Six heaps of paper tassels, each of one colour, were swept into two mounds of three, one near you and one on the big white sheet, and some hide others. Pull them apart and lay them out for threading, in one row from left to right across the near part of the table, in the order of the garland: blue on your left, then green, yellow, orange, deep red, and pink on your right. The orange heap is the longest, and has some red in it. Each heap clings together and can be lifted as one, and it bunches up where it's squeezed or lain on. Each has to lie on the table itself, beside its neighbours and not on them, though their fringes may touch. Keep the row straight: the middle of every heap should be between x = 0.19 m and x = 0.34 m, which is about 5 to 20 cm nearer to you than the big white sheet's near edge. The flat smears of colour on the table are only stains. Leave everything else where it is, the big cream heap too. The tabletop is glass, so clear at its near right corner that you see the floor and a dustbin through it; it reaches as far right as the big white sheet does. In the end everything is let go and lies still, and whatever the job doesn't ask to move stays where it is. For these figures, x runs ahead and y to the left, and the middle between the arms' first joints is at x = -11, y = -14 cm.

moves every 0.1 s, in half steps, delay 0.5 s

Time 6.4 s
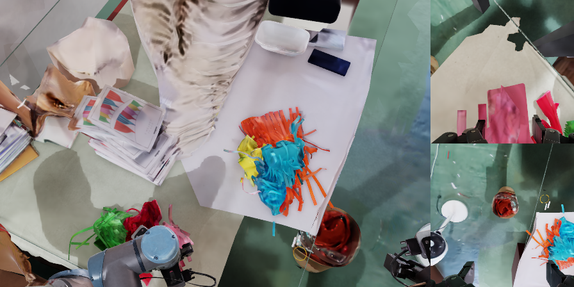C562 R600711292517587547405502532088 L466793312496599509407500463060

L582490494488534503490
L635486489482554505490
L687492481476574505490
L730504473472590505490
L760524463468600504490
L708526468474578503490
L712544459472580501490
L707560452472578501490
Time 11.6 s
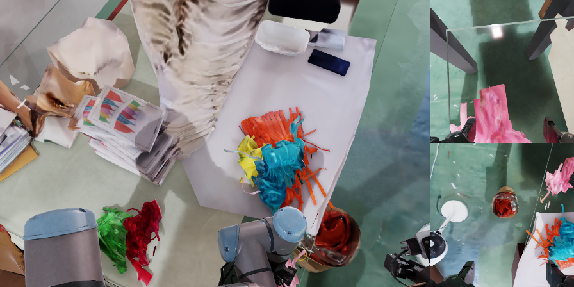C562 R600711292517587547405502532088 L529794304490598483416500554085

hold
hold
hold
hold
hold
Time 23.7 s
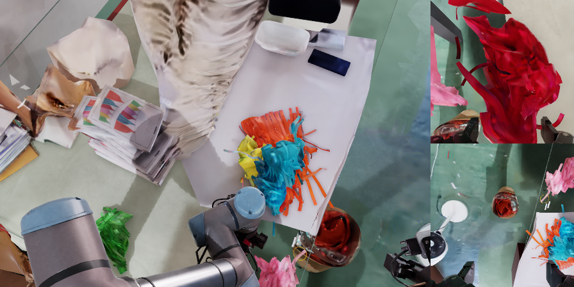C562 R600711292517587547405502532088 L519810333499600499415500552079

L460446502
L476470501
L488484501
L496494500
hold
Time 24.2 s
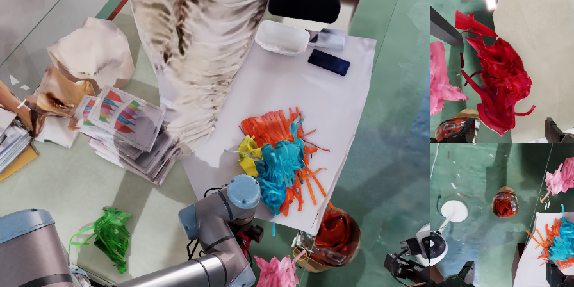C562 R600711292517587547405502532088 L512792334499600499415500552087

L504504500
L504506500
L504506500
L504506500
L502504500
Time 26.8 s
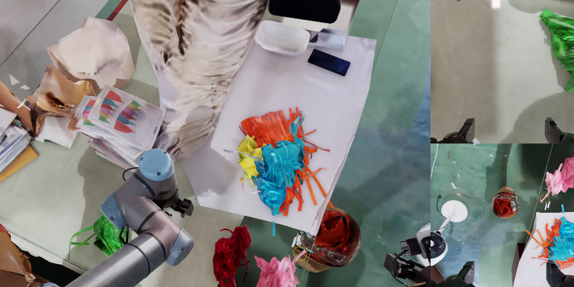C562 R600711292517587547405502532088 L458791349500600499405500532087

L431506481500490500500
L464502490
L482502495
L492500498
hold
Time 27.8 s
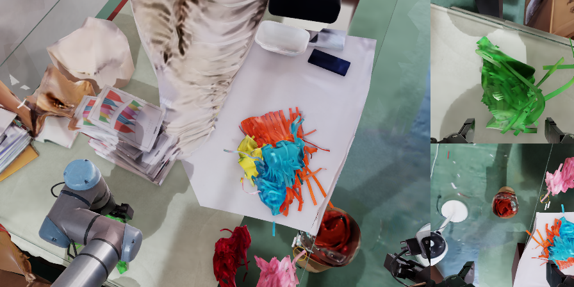C562 R600711292517587547405502532088 L421793344500600499401500515087

L502522500
L502532500502498500500
L500540498
L500542498
L500544498
L500544500
L500544500
L500546500
L500546500
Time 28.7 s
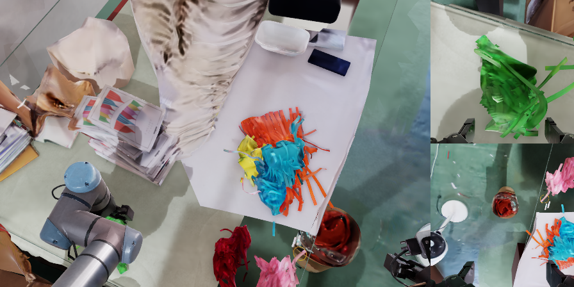C562 R600711292517587547405502532088 L421797344500600500401500514087

L500546500
L500546500
L500544500
L500544500
L500532500500498500489
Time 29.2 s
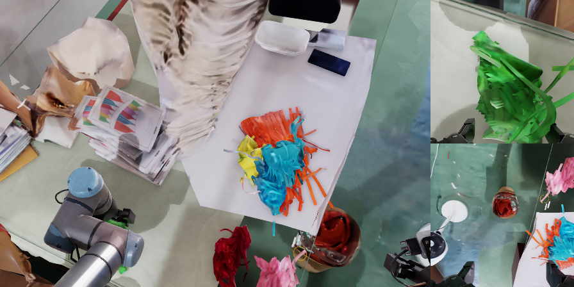C562 R600711292517587547405502532088 L421803344500600500401500514087

L500518500500498500489
L500508500500498500460
L500504500500500500460
L500502500500500500460
L500502500500500500460
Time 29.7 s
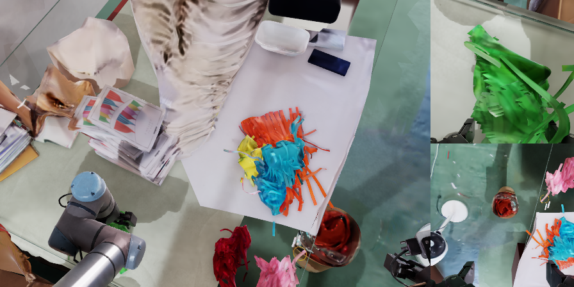C562 R600711292517587547405502532088 L421810344500600500401500514087

L500502500500500500460
L500500500500500500460
L500500500500500500460
L500500500500500500460
L500500500500500500460
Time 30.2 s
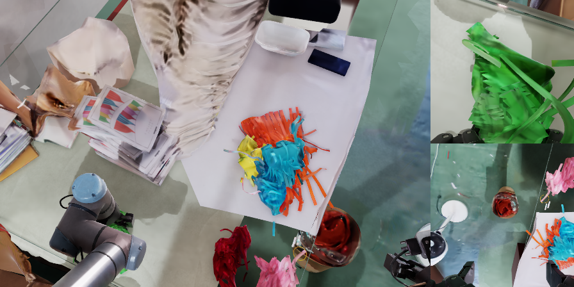C562 R600711292517587547405502532088 L421811344500600500401500513052

L500500500500500500460
hold
hold
hold
hold
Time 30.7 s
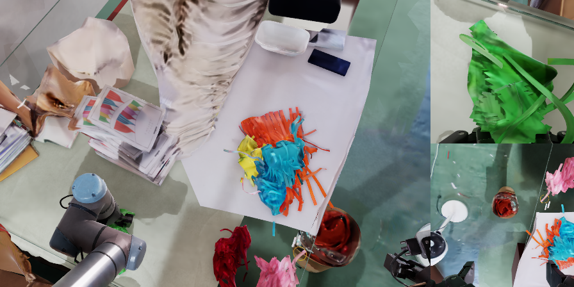C562 R600711292517587547405502532088 L421811344500600500401500513043

L494456506
L485412513
L464376534
L445356553500500500460
L452384548500500500460
L462418534500500500460
L477452521
L488474509
L494486506
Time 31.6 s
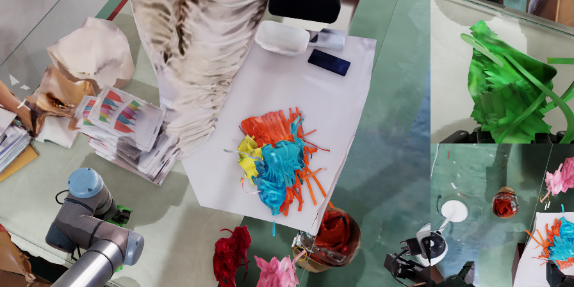C562 R600711292517587547405502532088 L419801346500600500401500513042

L498492504
L500496502
hold
hold
hold
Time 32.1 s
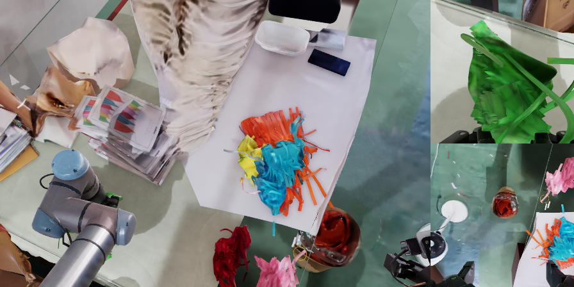C562 R600711292517587547405502532088 L414792350500600500401500513041

hold
L496506506500504500490
L481516525500512500490
L460530548500524500490
L436546573500534500490
L420560586498542500490
L414564586498542500490
L424558570498536500490
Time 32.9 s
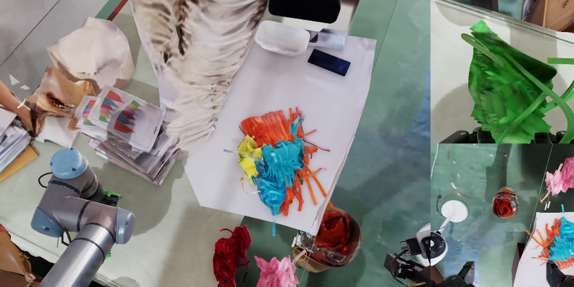C562 R600711292517587547405502532088 L414791351500600500401500514041

L446542547500524500490
L465528528500514500490
L481516515500508500490
L490508507
L496504504
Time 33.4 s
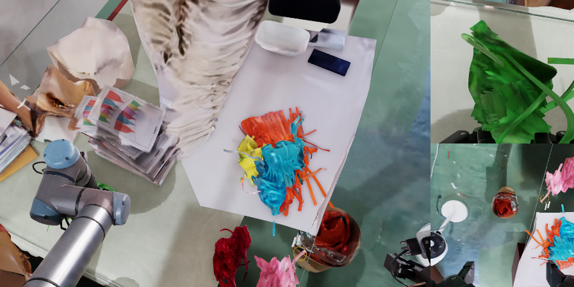C562 R600711292517587547405502532088 L404798362500600500405500532041

L498502502
hold
hold
hold
hold
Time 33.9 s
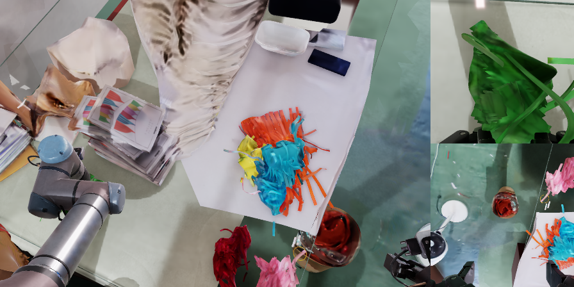C562 R600711292517587547405502532088 L400802365500600500408500538041

hold
L500512498
L500524498
L500530498
L498540498
L498544498
L498542498
L500532498500500500525
L500522498500500500525
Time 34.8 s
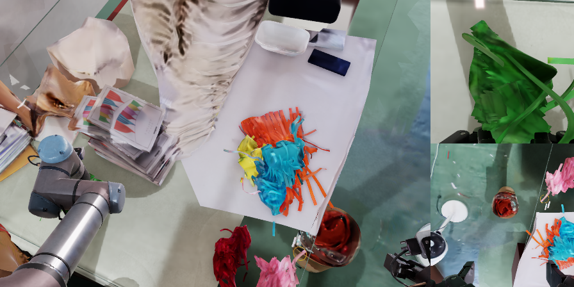C562 R600711292517587547405502532088 L400803366500600500408500538041

L500512500500500500525
L500506500500500500525
L500504500500500500525
L500502498500500500510
hold
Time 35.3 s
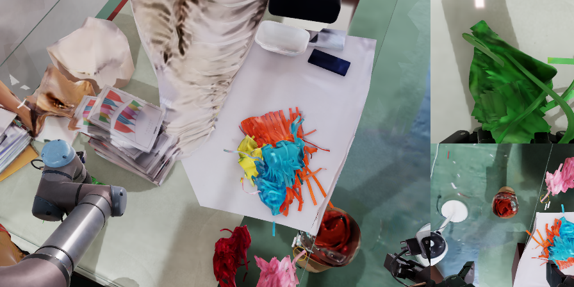C562 R600711292517587547405502532088 L400809366500600500408500538041

hold
hold
hold
hold
hold
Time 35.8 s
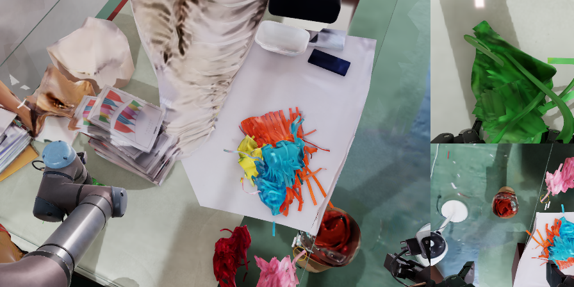C562 R600711292517587547405502532088 L400810365500600500408500538066

hold
L500450502
L500404502
L521378487500500500522
L540368470500500500522
L558370455500500500522
L571374443500500500522
L577378440500500500512
L579380436
L563408451
L542438466
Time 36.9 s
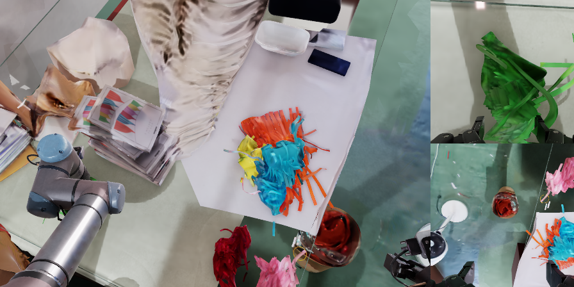C562 R600711292517587547405502532088 L402795363500600500408500538075

L525464481
L512482491
L506492496
L504496500
hold
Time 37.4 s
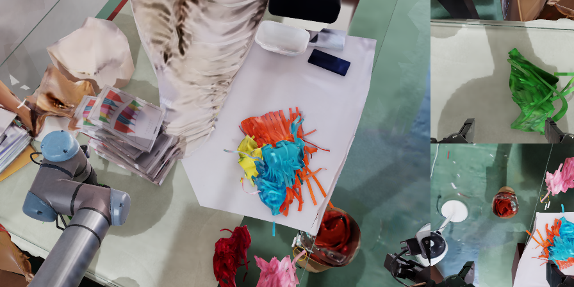C562 R600711292517587547405502532088 L413778354500600500408500538087

hold
hold
hold
hold
L504502504
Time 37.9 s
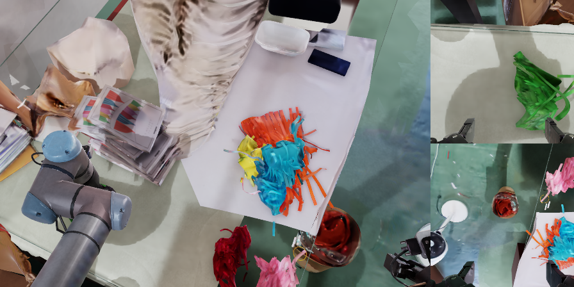C562 R600711292517587547405502532088 L414776354500600500408500538087

L517502513500498502500
L541504526500494504500
L572504544500492506500
L607508559499490510500
L643510571499486512500
L678516577501484514500
L712520577503482514500
L743528570507482516500
L696522550505486512500
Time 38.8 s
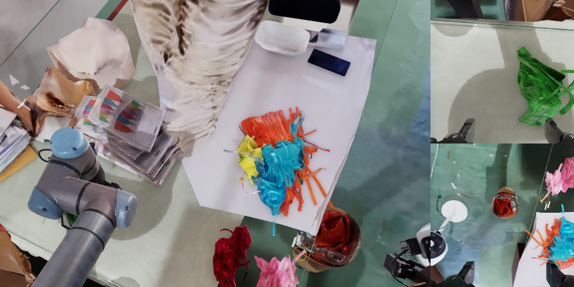C562 R600711292517587547405502532088 L420776357498600500407499536087

L716528539509484512500
L737534524511484513500
L770542508513482513500
L720536501512486509500
L735542484514484509500
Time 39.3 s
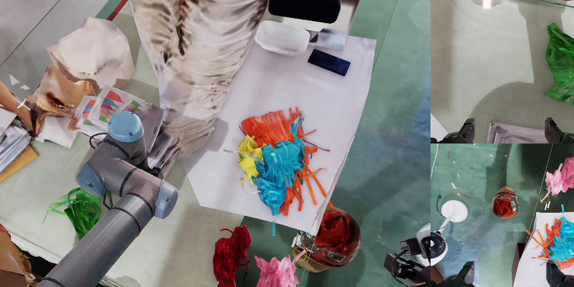C562 R600711292517587547405502532088 L449779369491600500404491528087

L744548466516484509500
L694538468514488507500
L709544450516488507500
L712548435516488505500
L720552421518488503500
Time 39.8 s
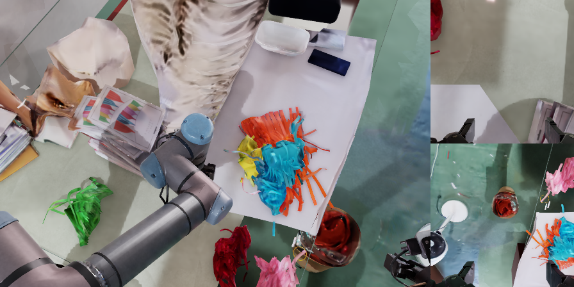C562 R600711292517587547405502532088 L484784372485599505403484519087

L717554411518488503500
L695550410516488501500
L660544418514490501500
L617534436510492501500
L574522456508496500500
